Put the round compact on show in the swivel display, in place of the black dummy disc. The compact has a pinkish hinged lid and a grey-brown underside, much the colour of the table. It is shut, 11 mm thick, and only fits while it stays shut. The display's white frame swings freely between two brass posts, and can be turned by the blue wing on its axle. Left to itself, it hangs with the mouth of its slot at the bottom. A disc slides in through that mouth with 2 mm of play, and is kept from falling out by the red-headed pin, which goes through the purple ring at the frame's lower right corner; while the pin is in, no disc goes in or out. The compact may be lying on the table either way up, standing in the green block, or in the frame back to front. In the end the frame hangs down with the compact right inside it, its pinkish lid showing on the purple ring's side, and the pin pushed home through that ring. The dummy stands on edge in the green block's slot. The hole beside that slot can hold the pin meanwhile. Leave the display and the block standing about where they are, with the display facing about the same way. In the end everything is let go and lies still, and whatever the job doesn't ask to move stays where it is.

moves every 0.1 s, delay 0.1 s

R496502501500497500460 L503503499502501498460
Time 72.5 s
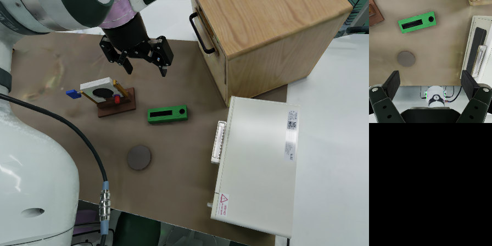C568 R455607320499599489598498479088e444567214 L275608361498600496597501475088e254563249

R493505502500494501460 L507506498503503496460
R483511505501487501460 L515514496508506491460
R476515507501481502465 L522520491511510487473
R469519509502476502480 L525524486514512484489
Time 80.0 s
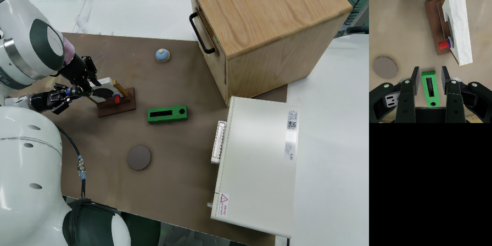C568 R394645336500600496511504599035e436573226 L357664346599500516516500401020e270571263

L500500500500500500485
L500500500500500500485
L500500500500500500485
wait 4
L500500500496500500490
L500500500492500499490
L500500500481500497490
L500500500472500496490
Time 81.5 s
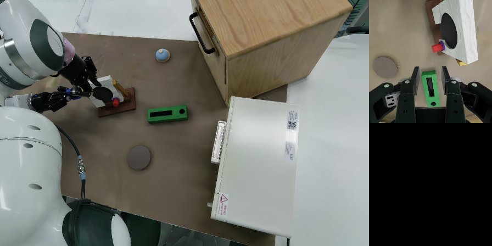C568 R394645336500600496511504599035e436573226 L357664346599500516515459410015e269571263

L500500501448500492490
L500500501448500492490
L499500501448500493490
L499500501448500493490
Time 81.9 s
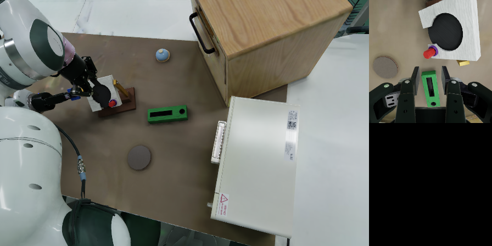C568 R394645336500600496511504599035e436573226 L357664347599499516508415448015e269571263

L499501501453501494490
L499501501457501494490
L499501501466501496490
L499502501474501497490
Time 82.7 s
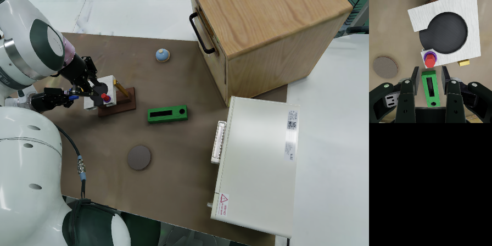C568 R394645336500600496511504599035e436573226 L357663347599499516498400502015e268571264

L499502500
L499502500
L499502500
L499502500
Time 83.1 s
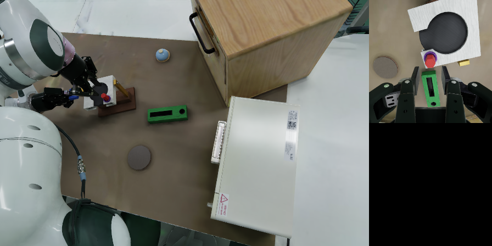C568 R394645336500600496511504599035e436573226 L357663347599499516498400502015e268571264

L499502500
L499502500
L499502500
L499502500
L499502500
R500504500 L499501500500500501490
R500507500 L500500500
R500515499
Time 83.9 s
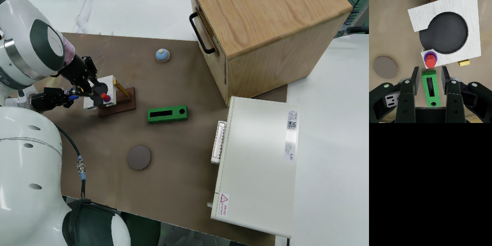C568 R394646336500600496511504599035e436573226 L357663347599499517498400503015e268571264

R500521500502500501500
R500525500
R501527500
R501523499
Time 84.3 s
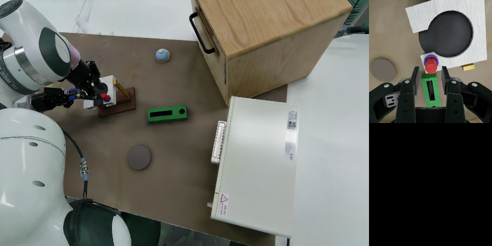C568 R394653336500600496511504599035e436573226 L357663347599499517498400503015e268571264

R500520500
R500514500
R500510501
R500505502
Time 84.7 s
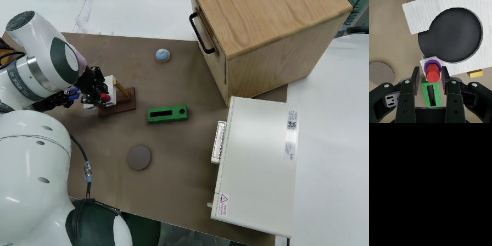C568 R394658335500600496511504599035e437573226 L357663347599499517498400503015e268571264

R500502503
R500500503
R500500503
R500500503
R500500503
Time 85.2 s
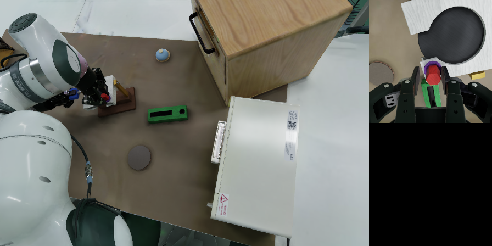C568 R394659335500600496511504599035e437573226 L357663347599499517498400503015e268571264

R500500502
hold
R501499500501500500464
R501499500500500499464
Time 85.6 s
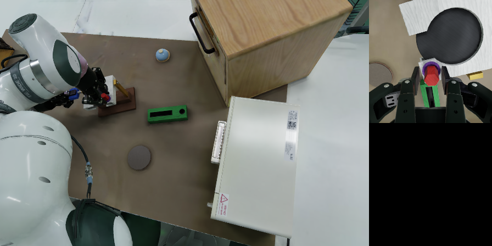C568 R394659335499600498511502599035e437573226 L357663347599499517498400503015e268571264

R500500500500500500465
R500500500500500500479
R500500500500500500479
R500500500500500500480
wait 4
R500497500499500499490
R500494500498500499490
R500486500496500499490
R500478500495500499490
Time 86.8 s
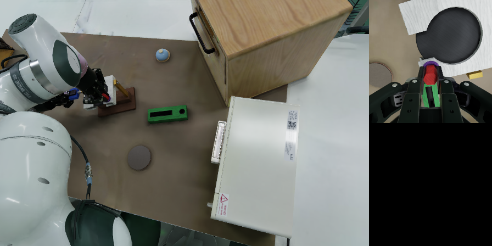C568 R394658335499600498511502599021e437572225 L357663347599499517498400503015e268571264

R500471500495500499490
R500470500496500499490
R499475500496500500490
R499478500496500500490
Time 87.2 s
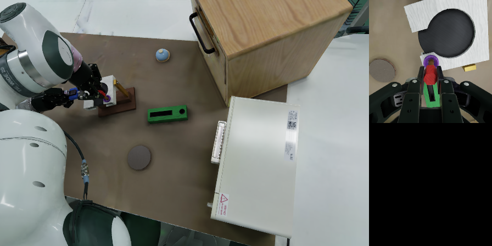C568 R395651336500600497511503599021e436572225 L357663347599499517498400503015e268571264

R498481500496500500490
R497483500497499500490
R496486500
R496488500
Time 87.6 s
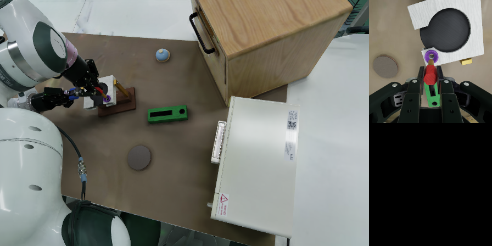C568 R395646336501600496512504599021e436572225 L357663347599499517499400503015e268571264

R497488500497499500490
R497487500497499500490
R498489500
R498492501
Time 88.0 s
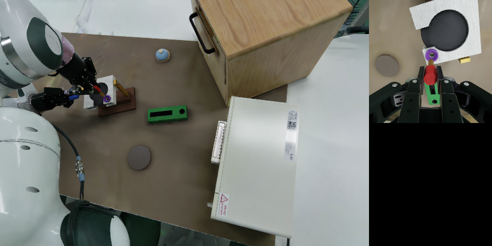C568 R395643335501600496512504599021e436572225 L357663347599499517499400503015e268571264

R498495501
R498497500
R497498500
R497498500
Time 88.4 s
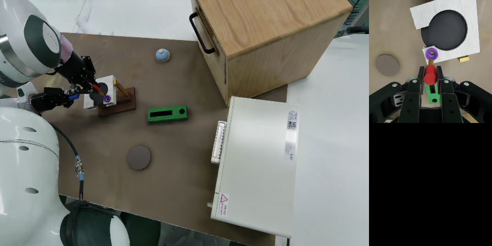C568 R395642335501600495512504599021e436573226 L357663347599499517499400503015e268571264

R497499502
R498500503
R499502504
R499502503
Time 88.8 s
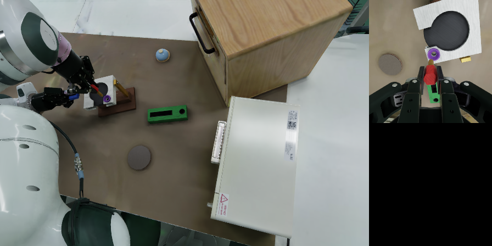C568 R394642335501600494511506599021e436573227 L357663347599499517499400503015e268571264

R500501502
hold
hold
R501498499
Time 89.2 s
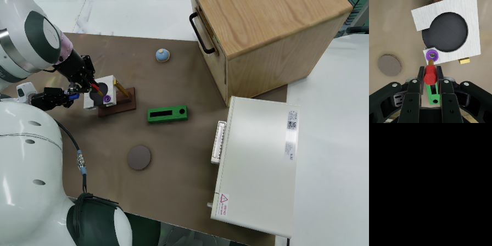C568 R394642336500600493511507599021e436574228 L357663347599499517499400503015e268571264

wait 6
R509500498
R517501497 L500500500
R531504496501499501490
R543507494501498501490
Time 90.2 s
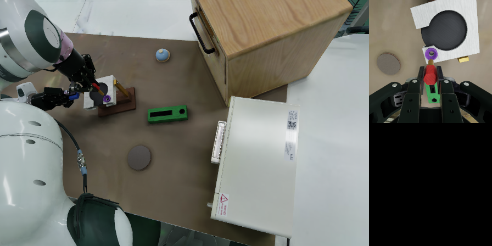C568 R396642336501600493510507599021e436574228 L357663347599499517499400503015e268571264

R544509493
R542515493503498502490
R540521493504498502490
R540525492504498502490
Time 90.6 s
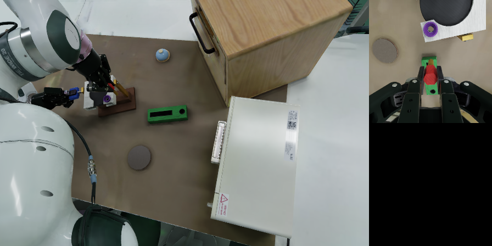C568 R411645336501600493507507600021e440572224 L357663347599499517499400503015e268571264

R529520492503499502490
R529521493503499502490
R530523493504499502490
R535526494504499502490
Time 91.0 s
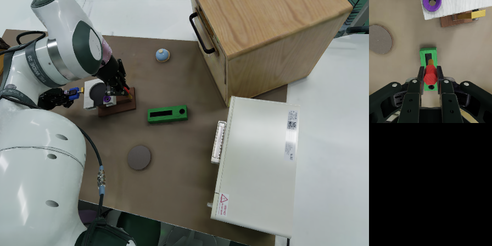C568 R420650335502600493504507600021e441570221 L357663347599499517499400503015e268571264

R528521494503500502490
R529522494503500502490
R530523495504499502490
R535526494504499502490
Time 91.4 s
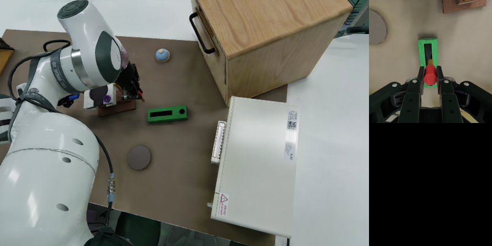C568 R429657334502600494502506600021e443570220 L357663347599499517499400503015e268571264

R528520494504500502490
R529521494504500502490
R531522495504499503490
R535524494504499503490
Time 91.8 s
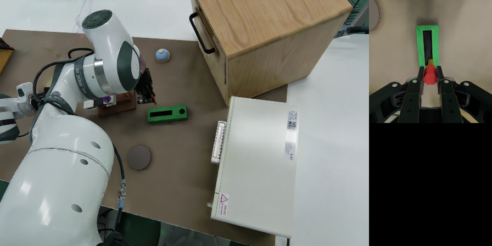C568 R439664333502600495500505600021e445569219 L357663347599499517499400503015e268571264

R528519495504500502490
R527518495504500502490
R523516496504500502490
R522515496504500502490
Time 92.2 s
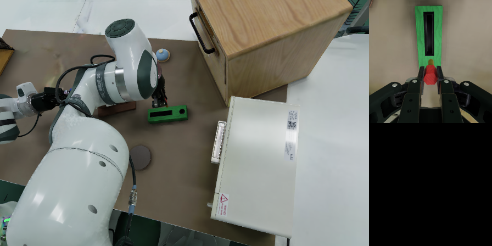C568 R448670332501600496498504600021e447569219 L357663347599499517499400503015e268571264

R521513497504500502490
R518512498503500502490
R513509498503501502490
R511508499503501502490
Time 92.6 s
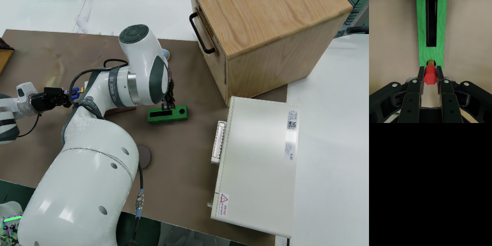C568 R455673331501600496496504600021e448569219 L357663347599499517499400503015e268571264

R509508500503501502490
R509509501503501502490
R509509501503501502490
R510509501503501502490
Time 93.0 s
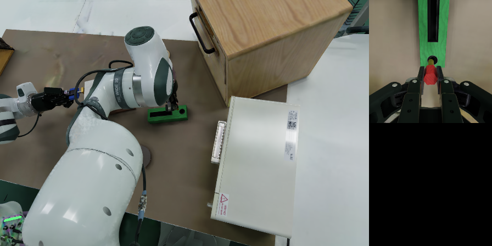C568 R457674330501600497496504600021e449569218 L357663347599499517499400503015e268571264

R508509502503501502490
R506508502503501502490
R503507503503501502490
R502506503503501502490
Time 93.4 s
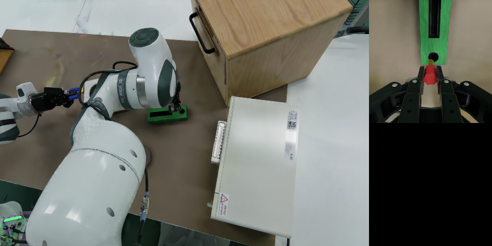C568 R459675330501600497495503600020e449569218 L357663347599499517499400503015e268571264

R501506503503502502490
R501506503503502502490
R501505501502502502490
R501503501
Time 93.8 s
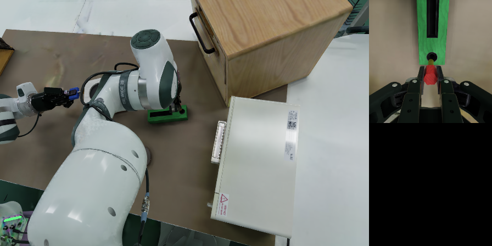C568 R459676330500600498496502600020e449569218 L357663347599499517499400503015e268571264

hold
hold
hold
hold
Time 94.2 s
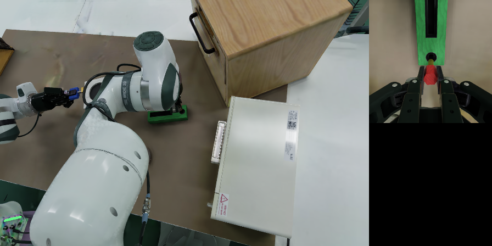C568 R460677331499600499497501600020e450570219 L357663347599499517499400503015e268571264

hold
R499502500
R499504500
R499510500
R500516501
R500521501
R500523501
R501523501
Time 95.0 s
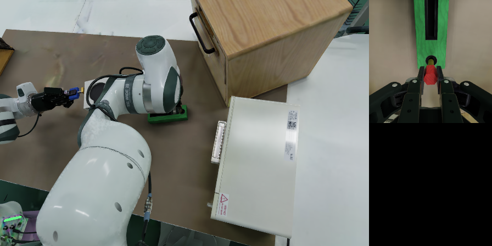C568 R459682331498600499497501600020e450570220 L357663347599499517499400503015e268571264

R502522501
R501518500
R500515499
R501509500
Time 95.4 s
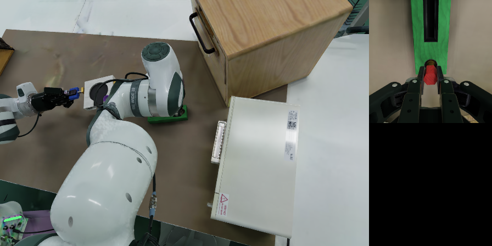C568 R459687331497600500497500600021e452571222 L357663347599499517499400503015e268571264

R501505500
R501503500
R501502500
R501502500
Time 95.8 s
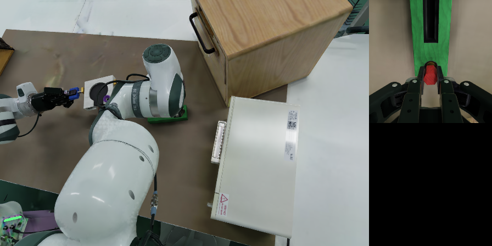C568 R459688331498600500496500600020e452572222 L357663347599499517499400503015e268571264

hold
R500501500500501498516
R500501500500501499516
R500501500500501499516
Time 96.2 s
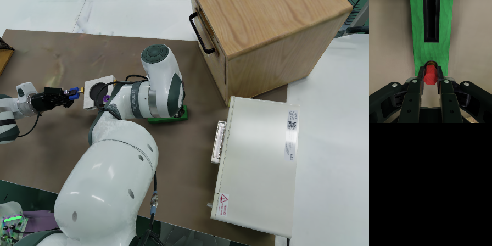C568 R459688331499600499496501600024e452572222 L357663347599499517499400503015e268571264

R500501500500500500509
hold
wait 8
R500493500 L500500500497500499490
R500487500 L500500500495500499490
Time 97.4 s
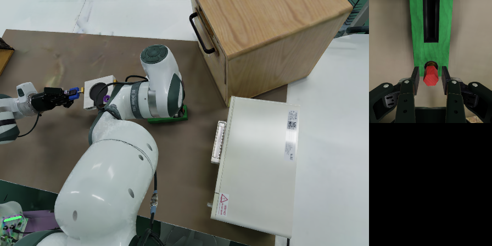C568 R459688331500600499497501600036e452572222 L357663347599499517499400503015e268571264

R499473500 L500500500489500498490
R498458499 L500500500484500497490
R488450497502499502500 L500500500481500497490
R477448495504498503500 L500500500480500497490
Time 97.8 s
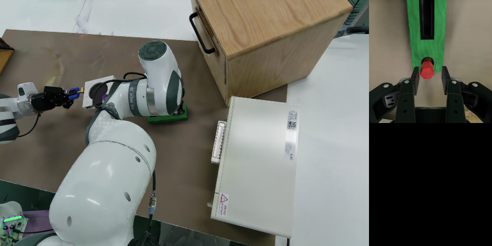C568 R460682333500600502497498600036e450570220 L357663347599499517497401517015e267571264

R475459493504498503500 L500500500484500498490
R467467490505497503500 L500500500485500498490
R461475488506497504500 L499500500485500498490
R456477489508496505500 L499500500485500498490
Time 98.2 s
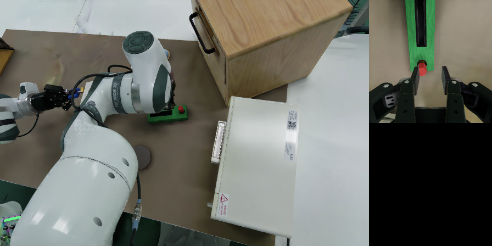C568 R451671334496600509495491600036e446567214 L357663347599500517494406533015e267571264

R467483490507497504500 L499500500489500498490
R467482490508497503500 L499500500489500498490
R466480492510497503500 L499500500488500498490
R460477493511497504500 L499500500486500498490
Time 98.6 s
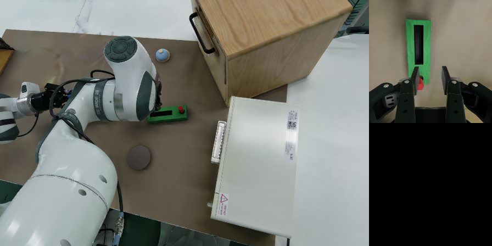C568 R440666334492598517493482598036e441565208 L357663347599500517492411545015e267571263

R467481492509497503500 L499500500489500498490
R467480491509497502500 L499501500489500498490
R465479492510497503500 L499501500488500498490
R460477493511497503500 L499501500486500498490
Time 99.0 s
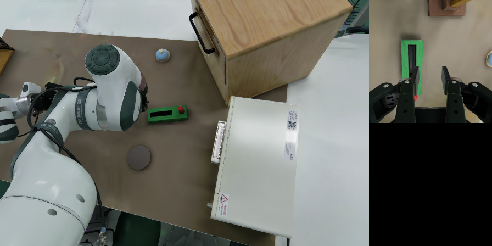C568 R430661334488596526492473596036e438564203 L357663347599500517491416554015e267571263

R468482492509498502500 L499501500489500499490
R468481491509498502500 L499501500489500499490
R466480492510498502500 L499501500489500499490
R461478493511497503500 L499501500488500498490
